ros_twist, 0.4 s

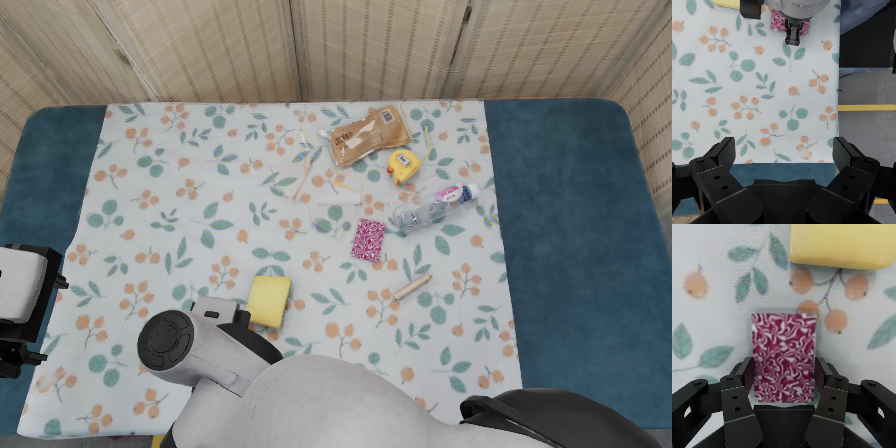R 308 205 20, -1 0 -100, -15 -99 0, 53. L 342 378 296, -2 2 -100, -100 4 2, 85. Camera 240 2 863, 38 2 -92, 1 -100 -1

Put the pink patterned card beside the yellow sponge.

right_twist: {linear: {x: 0.000, y: 0.001, z: 0.001}, angular: {x: 0.00, y: 0.00, z: 0.00}}
right_gripper: {position: 0.040}
left_twist: {linear: {x: 0.000, y: 0.000, z: 0.000}, angular: {x: 0.00, y: 0.00, z: 0.00}}
left_gripper: {position: 0.085}
